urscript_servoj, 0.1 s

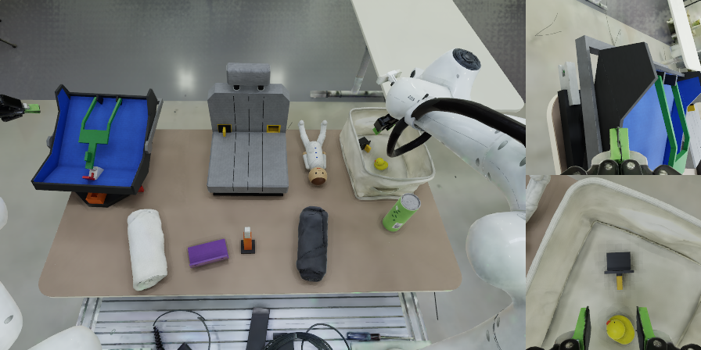R joints 8 9 -11 -108 15 133 -38, 666 -413 159, 29 16 -95, 46 -89 -1, 40. L joints 33 46 11 -61 -71 87 47, 719 675 187, 47 -78 -42, -19 -55 81, 0. Camera 0 2 897, 55 -3 -83, -2 -100 3
servoj([0.1333, 0.1643, -0.1851, -1.8915, 0.2541, 2.3145, -0.6599]) # right
rq_move(136) # right
servoj([0.5766, 0.8044, 0.1962, -1.0722, -1.2434, 1.5178, 0.8186]) # left
rq_move(255) # left

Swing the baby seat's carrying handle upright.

servoj([0.1632, 0.1273, -0.1818, -1.9215, 0.2285, 2.3451, -0.5910]) # right
rq_move(138) # right
servoj([0.5901, 0.8432, 0.1777, -1.0536, -1.2835, 1.5376, 0.7965]) # left
rq_move(254) # left
